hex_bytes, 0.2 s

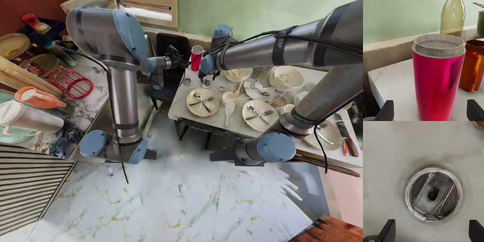R 187 592 571, 0 100 0, 99 0 15, 87. L 37 538 728, 76 31 57, 60 -1 -80, 87. Camera 648, -1 92 38, 100 1 0

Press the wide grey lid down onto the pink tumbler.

8008008008008008000007F48018397E681280A01B
